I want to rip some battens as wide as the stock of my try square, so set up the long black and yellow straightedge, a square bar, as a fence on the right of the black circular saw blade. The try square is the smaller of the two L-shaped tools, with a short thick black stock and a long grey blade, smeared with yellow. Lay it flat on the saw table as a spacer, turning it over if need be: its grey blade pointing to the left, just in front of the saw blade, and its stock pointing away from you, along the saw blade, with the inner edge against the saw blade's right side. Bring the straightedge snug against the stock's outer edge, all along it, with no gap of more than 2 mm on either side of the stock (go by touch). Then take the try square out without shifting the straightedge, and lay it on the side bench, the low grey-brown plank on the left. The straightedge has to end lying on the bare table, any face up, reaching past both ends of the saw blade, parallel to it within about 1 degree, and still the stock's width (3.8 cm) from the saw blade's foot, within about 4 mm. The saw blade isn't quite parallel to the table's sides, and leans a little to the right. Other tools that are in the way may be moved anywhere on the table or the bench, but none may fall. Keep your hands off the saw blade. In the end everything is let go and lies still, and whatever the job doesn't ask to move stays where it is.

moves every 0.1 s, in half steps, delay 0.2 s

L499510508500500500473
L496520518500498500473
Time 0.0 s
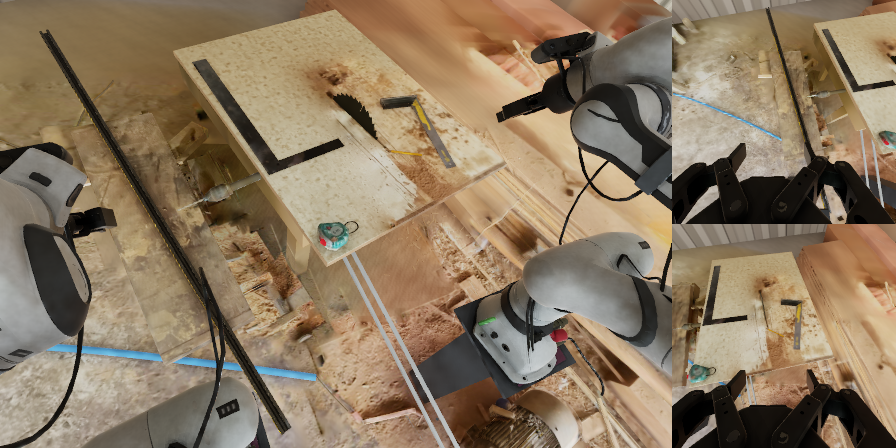C558 R619649418482587546592499539088e662605272 L415651330480588544592502538088e491605199

L491540537498496499477
L489558556498496499487
L491558556498494499500
L493564563496494499500
L493566568497494497500
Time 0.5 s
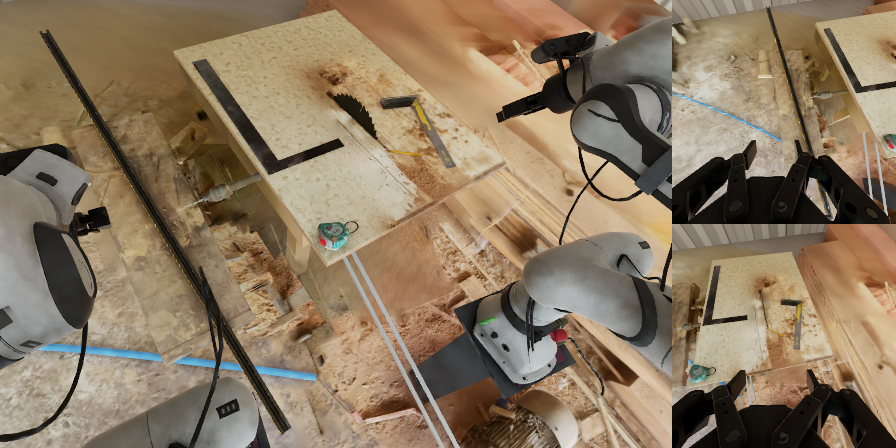C558 R619649418482587546592499539088e662605272 L413657334480588543592502539062e489601204

L493568574499494497500
L497554563499494496500
L498558565499494496500
L499558570499494496500
L499562576499494496500
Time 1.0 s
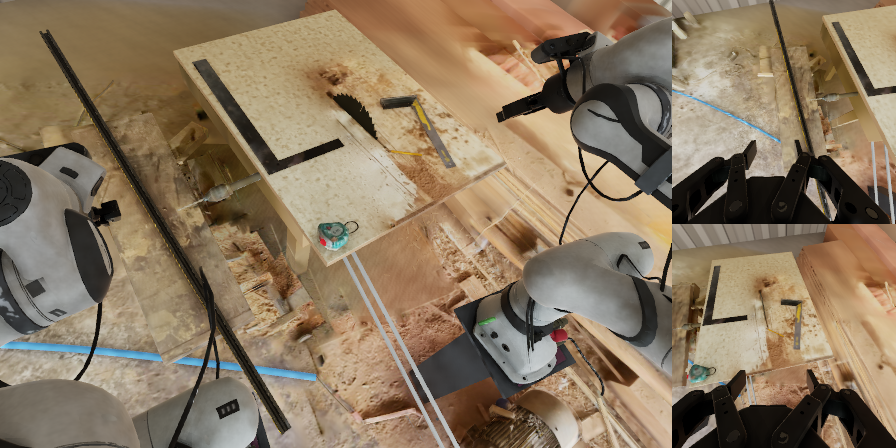C558 R619649418482587546592499539088e662605272 L410669344478589541591503542062e483590216

L500550566499494496500
L499552570499494496500
L495554575499494496500
L493560580499494496500
L495548568499494496500
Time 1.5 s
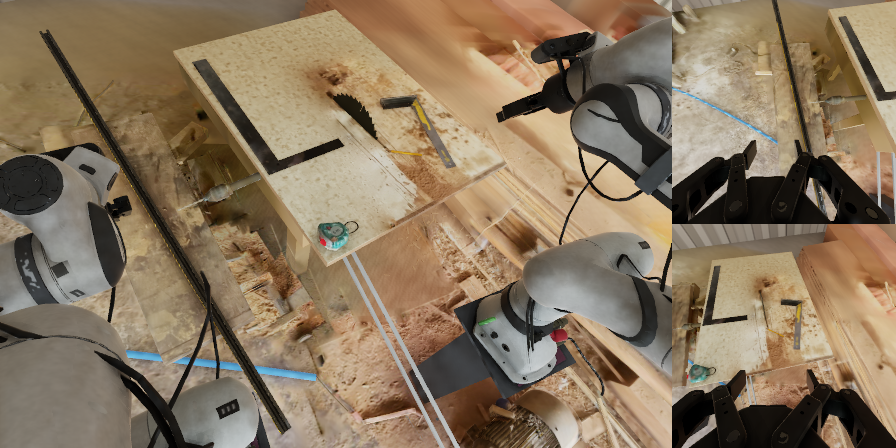C558 R619649418482587546592499539088e662605272 L409680353477589539589503545062e476582231

L492552571499494497500
L487556574499492497500
L483562579499492497500
L486552565498494499500
L485556569498494499500
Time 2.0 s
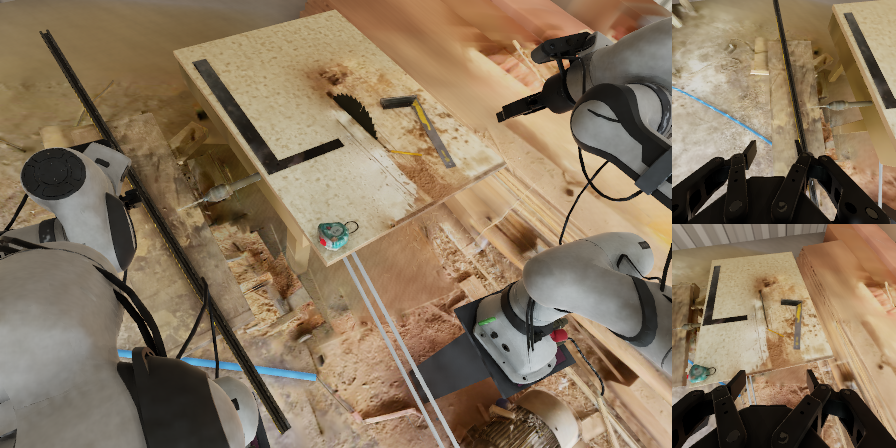C558 R619649418482587546592499539088e662605272 L408691363478590538588502547062e468578248

L483558573498494499500
L483562579498492499500
L487552568499494497500
L486556571501494498500
L484558575501494498500
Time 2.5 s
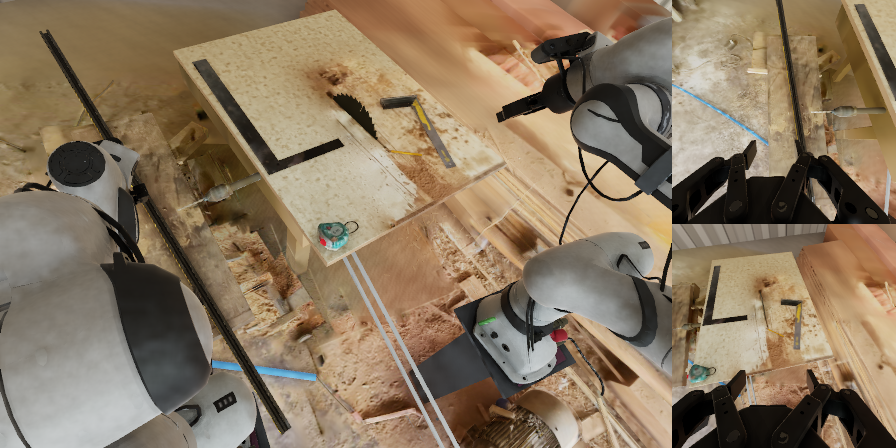C558 R619649418482587546592499539088e662605272 L406702373476591535587503550062e460578265

L482564581501492498500
L486552569501494496500
L487556574501494496500
L484560575501494498500
L482566581501492498500
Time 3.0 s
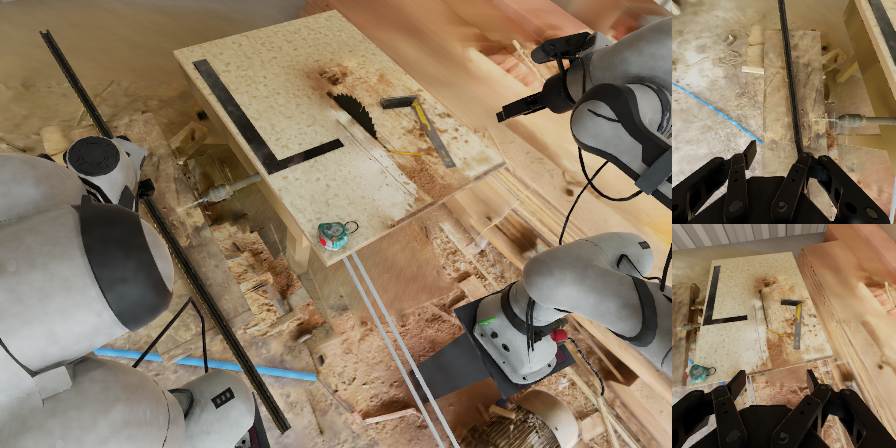C558 R619649418482587546592499539088e662605272 L404713383477591533585503552062e450582279

L486554569503494499500
L488558572503494499500
L486560576500494500500
L482566581500494500500
L486552569
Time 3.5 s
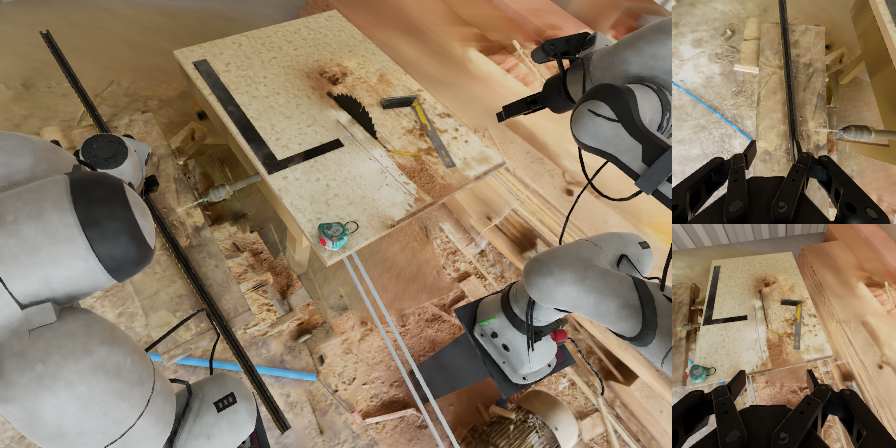C558 R619649418482587546592499539088e662605272 L401723392477592532583502555062e442589292

L484558571499494502500
L485558569499494502500
L483556568499494502500
L484552564499494504500
L487536549
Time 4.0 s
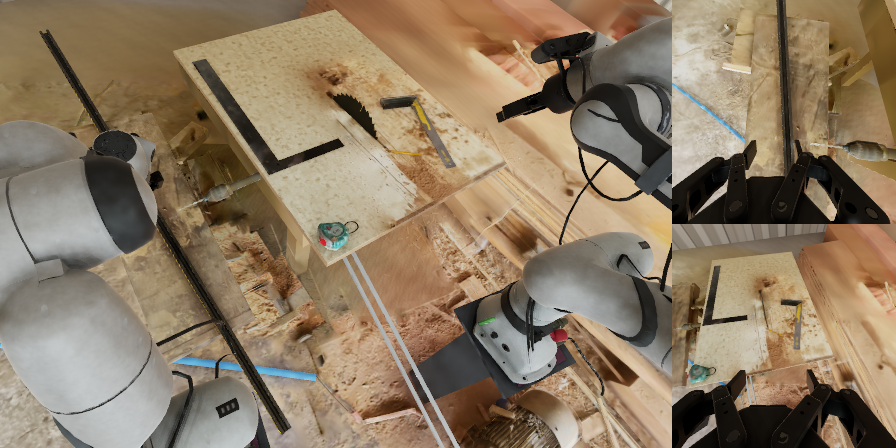C558 R619649418482587546592499539088e662605272 L400734403477592531582501558062e439598303

L488528540
L489522537
L489520532
L489518530
L491518526499496504500
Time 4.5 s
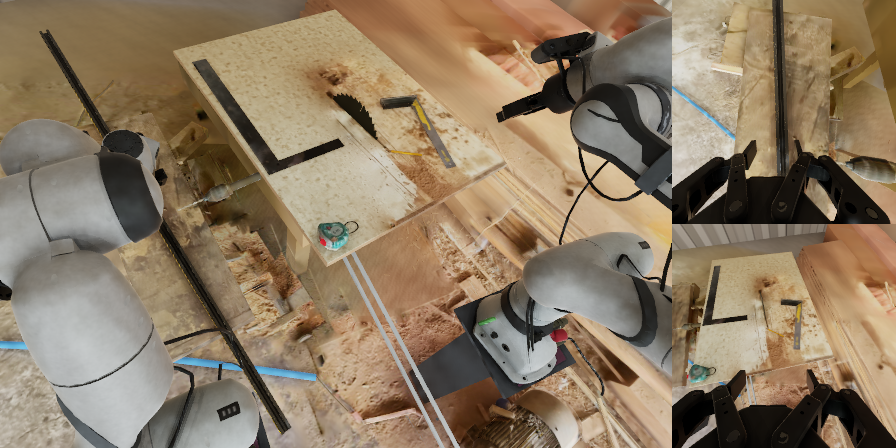C558 R619649418482587546592499539088e662605272 L398741409477592531581501558062e437604310

L491516525
L492514523
L493512521497496501500
L493510519497494501500
L497506516
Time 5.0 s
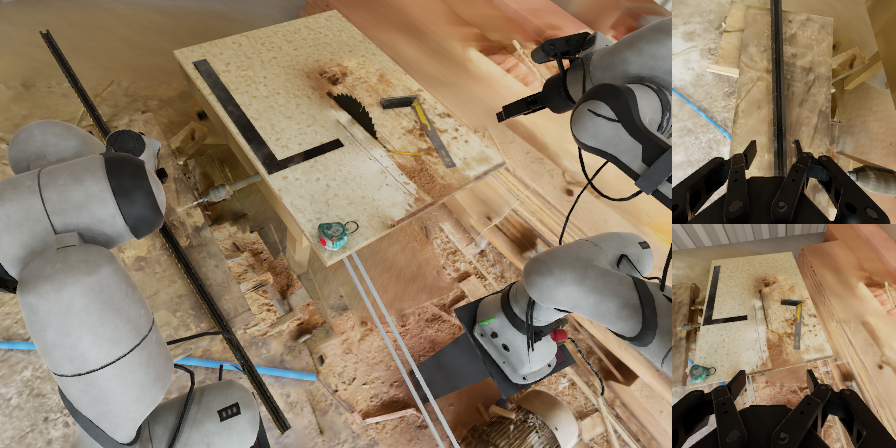C558 R619649418482587546592499539088e662605272 L397744412476592531581501559062e436607312

L499504515
L502502511
L503500510
L504500508
L504500508
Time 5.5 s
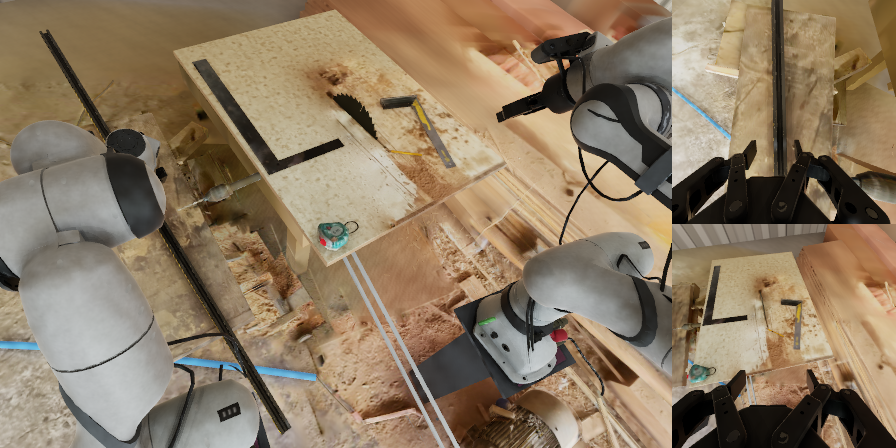C558 R619649418482587546592499539088e662605272 L396745413476592530581502559062e436609314

L504500508
L502500505
hold
hold
L496500499
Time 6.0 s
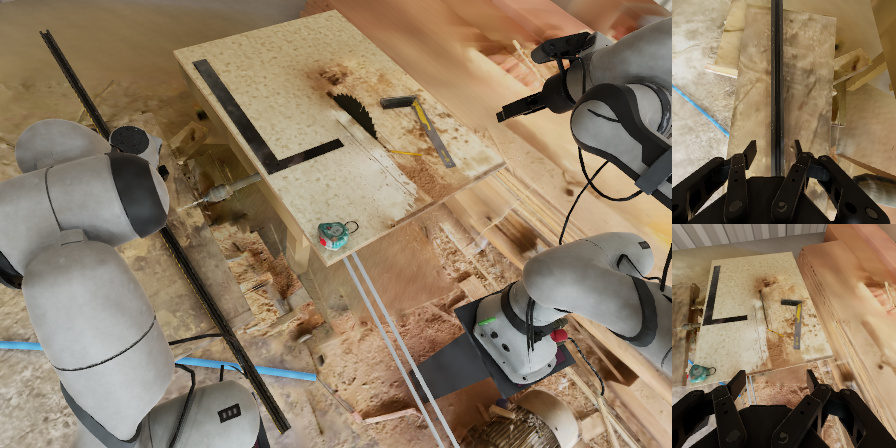C558 R619649418482587546592499539088e662605272 L397745414475592529580502561062e436609314

L496500499
L496500499
hold
hold
hold
hold
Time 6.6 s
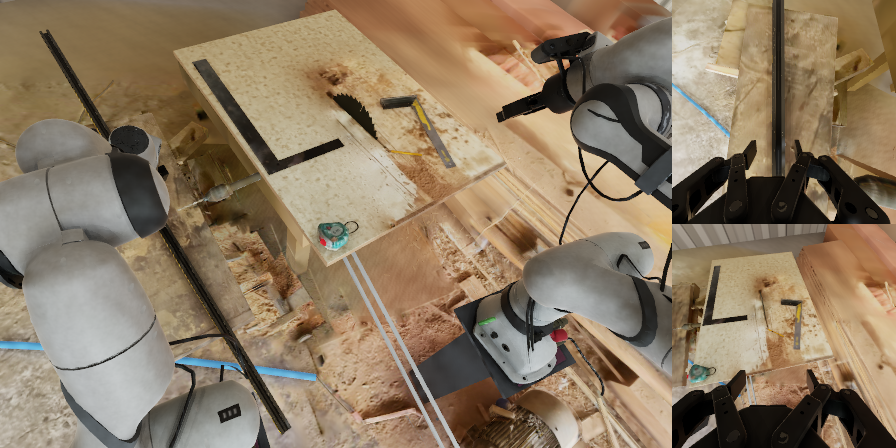C558 R619649418482587546592499539088e662605272 L397745414475592529579502561062e436610315

L500510500
L499522502
L496546505
L497560508
L498564512
L497560514
L497550516
L497538516506502502500
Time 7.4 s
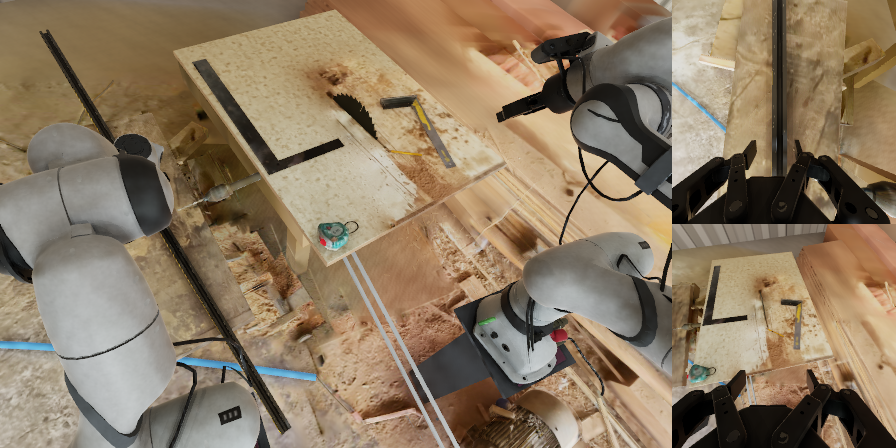C558 R619649418482587546592499539088e662605272 L396754413475593527579504561062e436615318

L497528514
L500522513
L500514511
L499512510
L499514508
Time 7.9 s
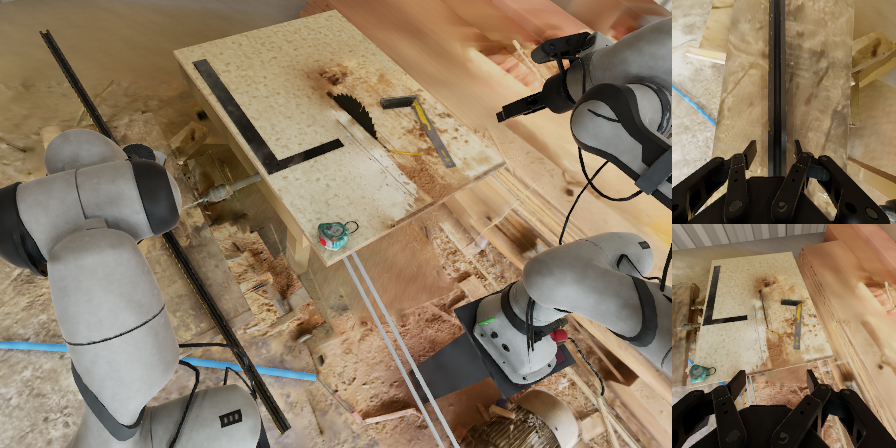C558 R619649418482587546592499539088e662605272 L396760414474593528579504561062e437620322

L499516508
L500514506
L502512507
L502508507
L502504505
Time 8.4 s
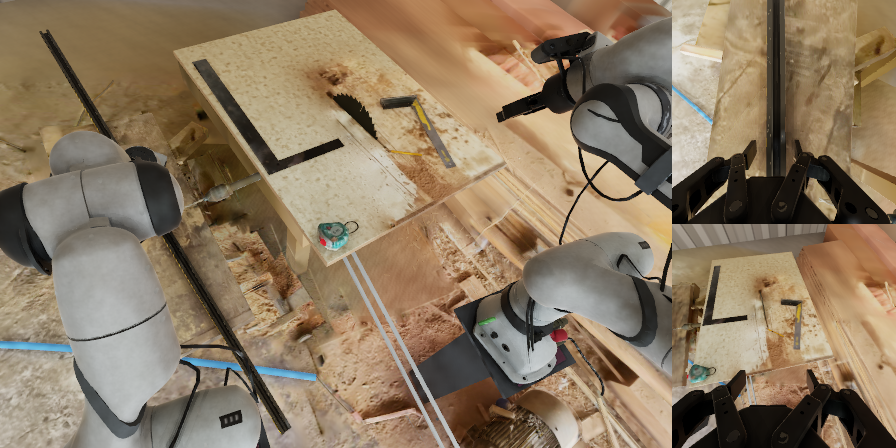C558 R619649418482587546592499539088e662605272 L395763415474592528579504561062e437622323

L502500505
L501500504
L501500504
L501500503
hold
hold
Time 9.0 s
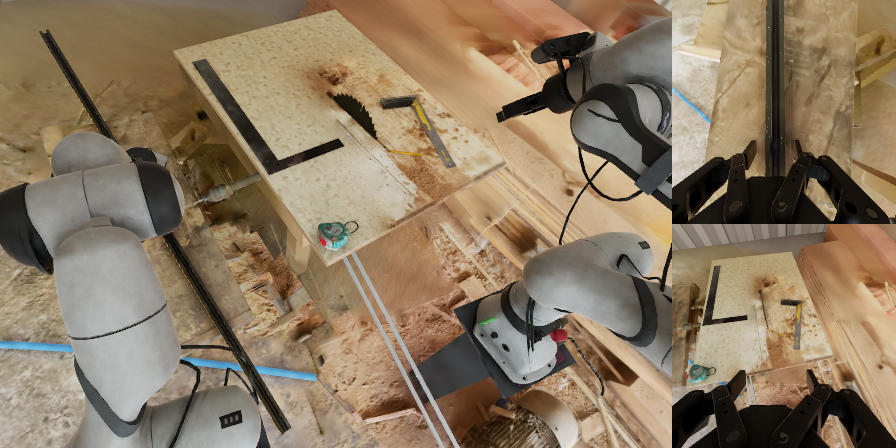C558 R619649418482587546592499539088e662605272 L395763415474592529579503561062e437623323

hold
hold
hold
hold
L500498500500500500460
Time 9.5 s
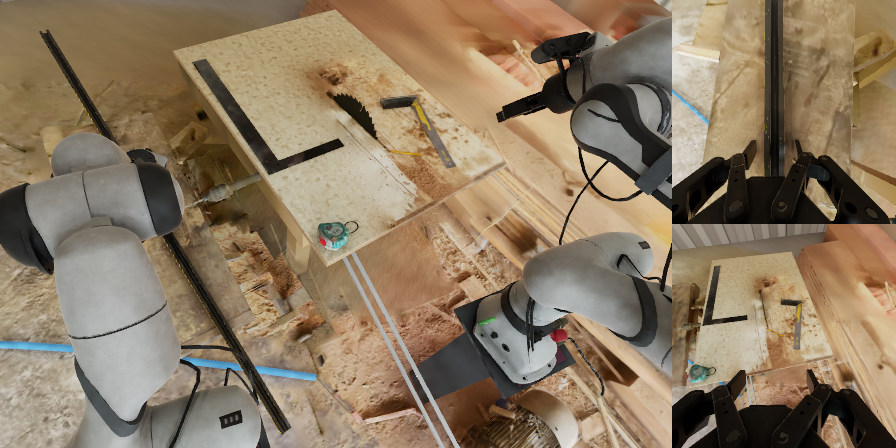C558 R619649418482587546592499539088e662605272 L395763416474592530580503560062e436623323

L500498500500500500460
L500498500500500500460
L500498500500500500460
L500498500500500500461
L500498500500500500470
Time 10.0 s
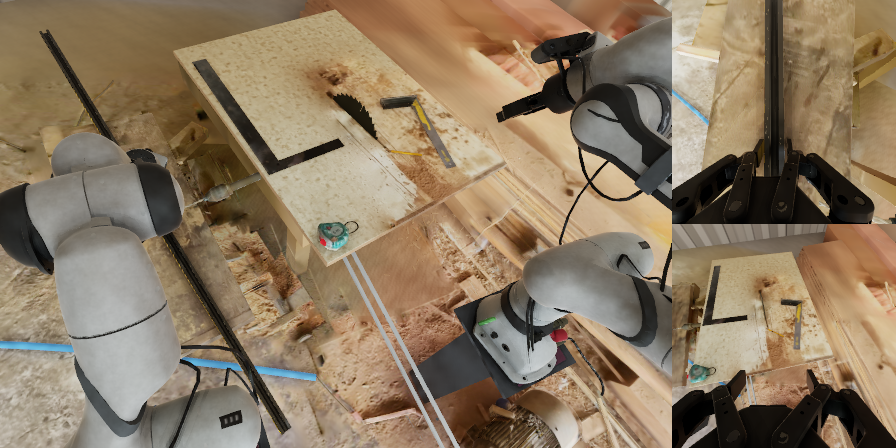C558 R619649418482587546592499539088e662605272 L395763416474592530580503560030e436623323

L500498500500500500470
L500498500500500500470
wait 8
L501494498
L503488499
L506456496
L509426493
L512404489
L513390486
L512408483
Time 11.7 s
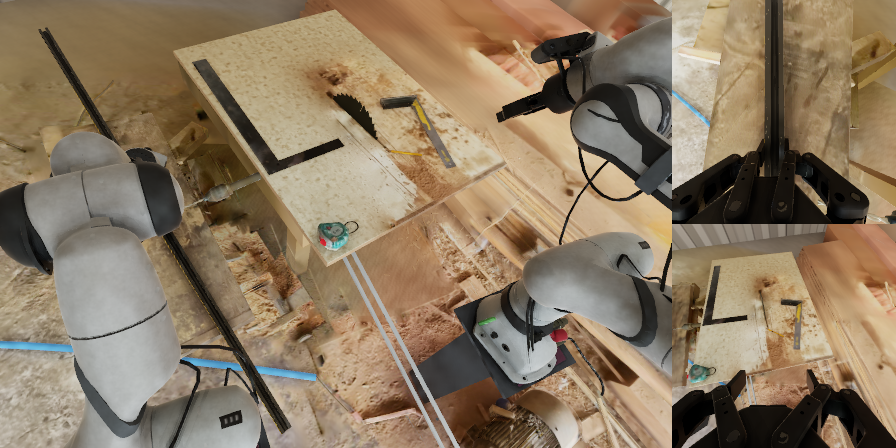C558 R619649418482587546592499539088e662605272 L396760416474592531580502560030e437621322

L509434480
L507460479
L507478481
L505484485
L503482491
